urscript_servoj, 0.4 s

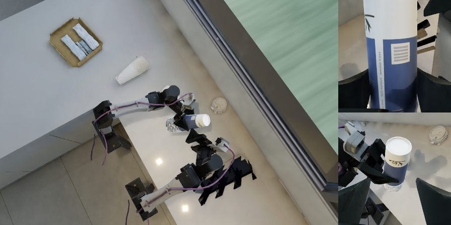R joints 1 96 111 -45 -44 17, 415 -89 384, 61 70 -37, 43 -68 -59, 87. L joints -11 101 81 2 57 -10, 426 -14 281, 35 -92 -17, -82 -39 42, 71. Camera 220 -142 1438, 12 20 -97, 86 -50 0
servoj([0.0183, 1.6840, 1.9295, -0.7876, -0.7610, 0.2906]) # right
rq_move(0) # right
servoj([-0.1951, 1.7567, 1.4190, 0.0302, 0.9911, -0.1754]) # left
rq_move(48) # left

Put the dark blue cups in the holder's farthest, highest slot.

servoj([0.0267, 1.6875, 1.9409, -0.7789, -0.7767, 0.3021]) # right
servoj([-0.1992, 1.7146, 1.4383, 0.0364, 0.9646, -0.1562]) # left
rq_move(167) # left
